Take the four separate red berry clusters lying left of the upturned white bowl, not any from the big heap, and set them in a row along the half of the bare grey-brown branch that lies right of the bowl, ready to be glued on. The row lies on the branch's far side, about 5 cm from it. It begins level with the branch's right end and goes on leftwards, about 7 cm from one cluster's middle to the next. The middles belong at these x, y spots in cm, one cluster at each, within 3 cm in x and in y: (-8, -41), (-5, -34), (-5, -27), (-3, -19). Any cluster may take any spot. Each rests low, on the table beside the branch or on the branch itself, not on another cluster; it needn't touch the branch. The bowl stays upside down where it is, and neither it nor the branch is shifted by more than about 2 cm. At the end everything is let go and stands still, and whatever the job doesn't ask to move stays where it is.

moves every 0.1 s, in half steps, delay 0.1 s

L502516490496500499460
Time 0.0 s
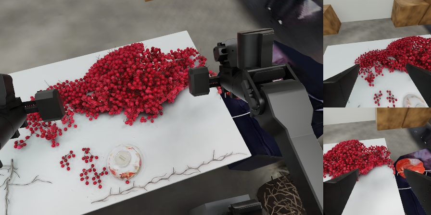C562 R533620336483565574598502520086 L423615317489564576598495519087

L504532480492502498460
L506562462484504497471
L510582451480504496493
L510602441475504495508
L513610437473506492500
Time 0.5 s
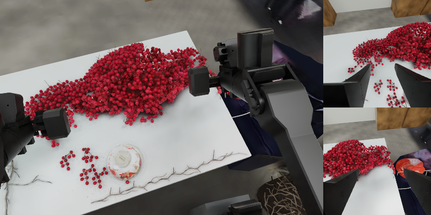C562 R533620336483565574598502520086 L425629308492573568598495517042

L511614435473506492500
L511614435475504495500
L511598445478504496500
L509584455480504496500
L506558473488502498500
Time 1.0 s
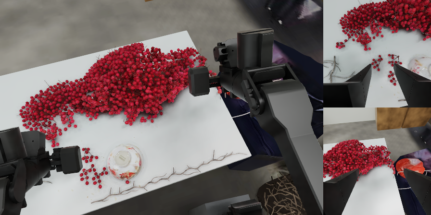C562 R533620336483565574598502520086 L428658291499587549599493514041

L503540484494502499500
L501516494
L500506498
hold
hold
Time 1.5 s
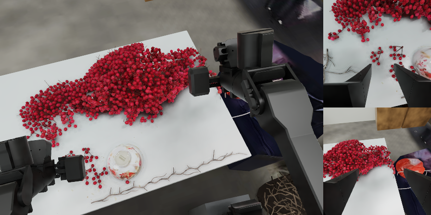C562 R533620336483565574598502520086 L428663288500588547599493514041

L499518516500500498485
L494538529500500498485
L494552538500500498495
L494558538500500500507
L496544530
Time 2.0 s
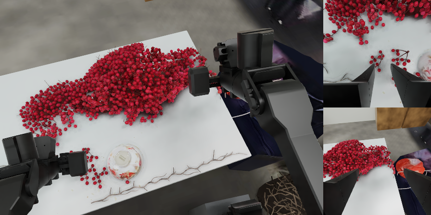C562 R533620336483565574598502520086 L427670294501588547599492513026

L496530518
L498514508500500500475
L500506502500500500475
L500500500500500500489
hold
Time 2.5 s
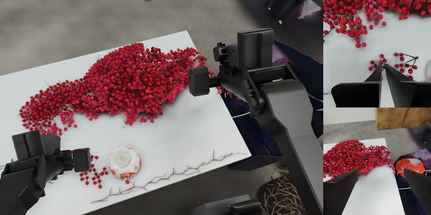C562 R533620336483565574598502520086 L427676297501588547599492513004

hold
hold
R518492500500506500500 L502480500
R539486498500512500500 L504458501
R572472496500524500500 L524420505500504500496
R595462495500530500500 L542398505500508500496
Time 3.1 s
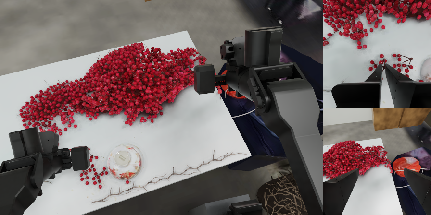C562 R540617336490566575599502512086 L428668298501589546599492512004

R608454494500534500500 L576398507500516500496
R608456494500534500500 L600412510500520500496
R605456495500534500500 L622434513502524500496
R605458495502534500500 L630450514502524498496
R589464494500528500500 L636472514500526500496
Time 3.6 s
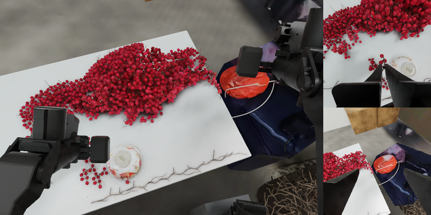C562 R564607336511565575599502484086 L450649300508588546600493497004

R572470496500524500500 L638482514500526500497
R547480498500516500500 L638494514500526500497
R533486499500510500500 L638502516500526500497
R515494499 L640510514500528500497
R504498501 L640512514500528500497
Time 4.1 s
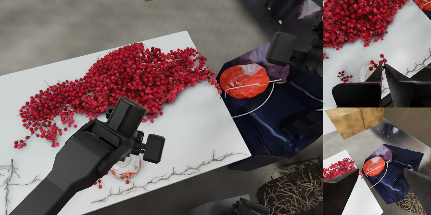C562 R579602336523566572595501469086 L489648303519589542596494471004

L638518514500526500497
L638524516502526498497
L636532514500526498497
L636534514500526500497
L634540513500526500497
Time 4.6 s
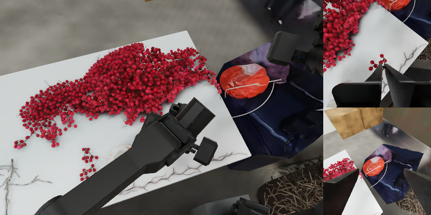C562 R579602336522566572595501469086 L519654306527589538588493453004

L632544513500526500497
L620550510500524500497
L608550510500522498497
L582552507500516500497
L562548505500512500497
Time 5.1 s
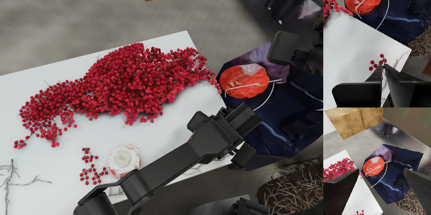C562 R579602336522566572595501469086 L551669309534589530576493435004

L536538503500508500497
L518530502
L506514501500502500523
L502506500500500500523
L500502500500500500519
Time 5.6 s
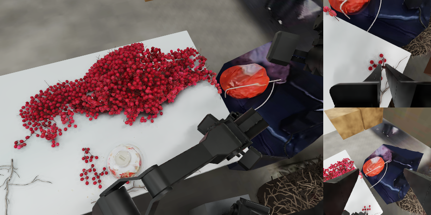C562 R579602336522566572595501469086 L555675309535589529573493432028

hold
hold
hold
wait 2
L488482498500498500500
L475468493500496500500
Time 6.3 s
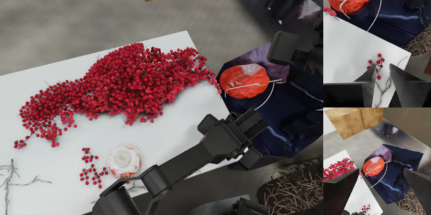C562 R579602336522566572595501469086 L555675309535589529573493432025

L434460482500488500516
L399460475498480500516
L374470468498476502506
L366474464498476502500
L361484463498474502500
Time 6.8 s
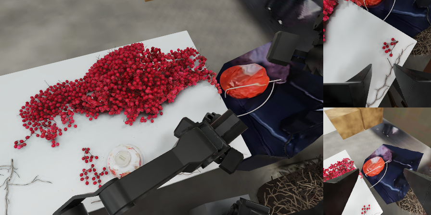C562 R579602336522566572595501469086 L534665303530590533582493443040

L363488464498474502500
L361490463498474502500
L361492463498474502500
L361494463498474502500
L363496464496474501500
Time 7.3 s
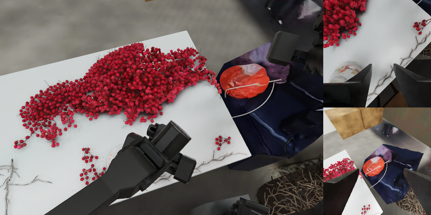C562 R579602336522566572595501469086 L499661295522590537593493463040

L361500463498474502500
L361500461498474502500
L361504461498476502500
L361504461496474501500
L377508464496478501500
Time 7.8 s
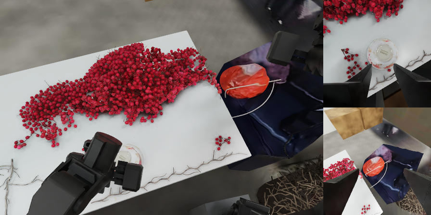C562 R579602336522566572595501469086 L464660286512591539599493486040

L392508470498480500500
L427510479500486500500
L452510486500492500500
L479506494
L494502499
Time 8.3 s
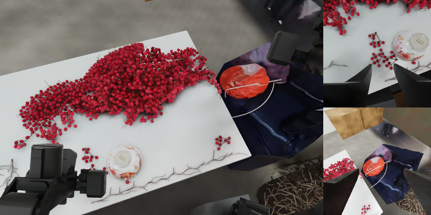C562 R579602336522566572595501469086 L444662280507592539600493499040

hold
hold
hold
hold
L500520508500500500486
